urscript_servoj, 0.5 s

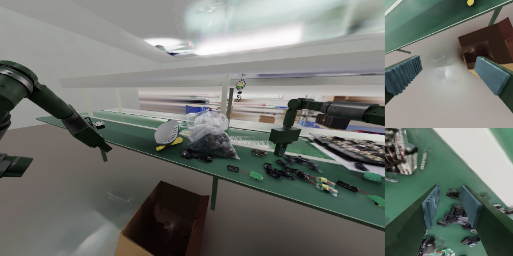R joints 32 61 -44 -45 128 92 -7, 671 -516 21, 1 0 -100, 23 -97 1, 33. L joints -17 55 -41 -112 -87 124 -33, 535 372 149, 57 1 -82, -51 -78 -36, 86. Torso joints 310. Base. Camera 124 1 351, 95 -1 -31, -1 -100 1
servoj([0.5562, 1.0733, -0.7700, -0.7864, 2.2329, 1.6028, -0.1269]) # right
rq_move(157) # right
servoj([-0.3025, 0.9625, -0.7074, -1.9565, -1.5194, 2.1630, -0.5726]) # left
rq_move(0) # left
set_torso([0.310])
set_base([0.000, 0.000, 0.0000])

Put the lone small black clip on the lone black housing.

servoj([0.5431, 1.0471, -0.6849, -0.7950, 2.1593, 1.6282, -0.9536]) # right
rq_move(160) # right
set_base([0.000, 0.000, -0.0001])
